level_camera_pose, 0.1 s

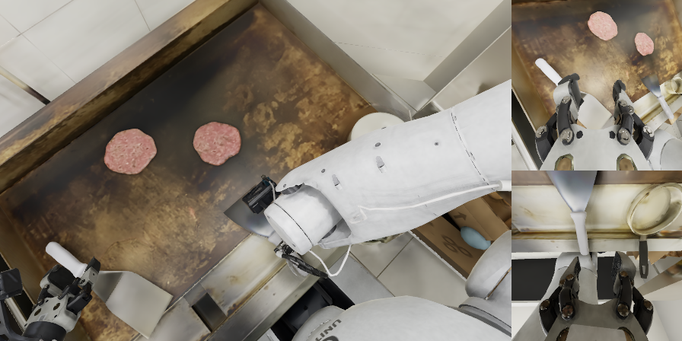R 96 637 23, 9 99 -10, 74 0 68, 59. L -332 586 -40, -3 64 77, 92 -29 27, 55. Camera 752, 0 97 25, 100 0 0
R524659256509599490574500568059 L417647240497564577592471527055

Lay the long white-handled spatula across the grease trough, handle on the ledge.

R528656260509599490574500567060 L412651240487577563586477546056
